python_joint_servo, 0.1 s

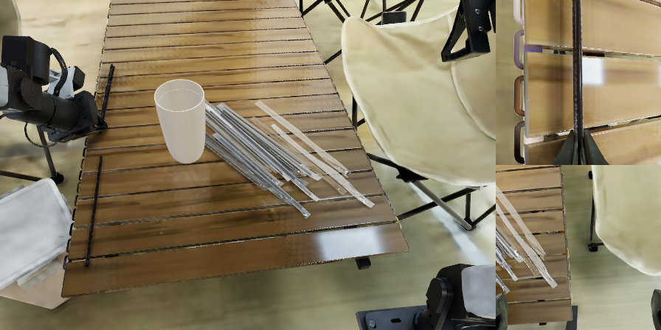R joints -13 76 97 -85 -7 -11, 270 -353 298, 45 1 -89, 0 -100 -2, 98. L joints -3 113 63 -8 21 -17, 444 228 11, 47 -38 -80, 3 -90 44, 5. Camera -81 2 551, 59 -10 -80, -10 -99 5
right.servo_j([-0.227, 1.333, 1.695, -1.475, -0.115, -0.195])
right.gripper.move(0.098)
left.servo_j([-0.053, 1.970, 1.097, -0.147, 0.362, -0.298])
left.gripper.move(0.005)

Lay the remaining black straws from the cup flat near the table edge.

left.servo_j([-0.045, 1.992, 1.074, -0.037, 0.422, -0.310])
left.gripper.move(0.003)
